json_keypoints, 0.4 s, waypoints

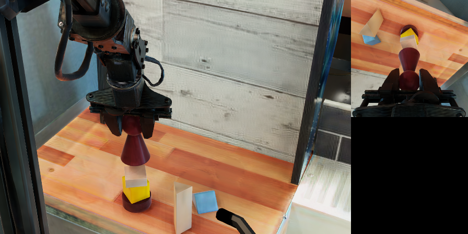R 291 124 133, 33 14 -93, -38 92 0, 30. Camera -142 -185 513, 71 41 -57, 50 -87 0
{"arm": {"points": [251.6, 107.8, 245.6, 300.4, 101.3, 133.4, 281.2, 147.6, 133.5]}}

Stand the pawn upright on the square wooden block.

{"arm": {"points": [242.2, 101.2, 234.6, 286.6, 109.3, 123.0, 279.0, 127.7, 123.0]}}
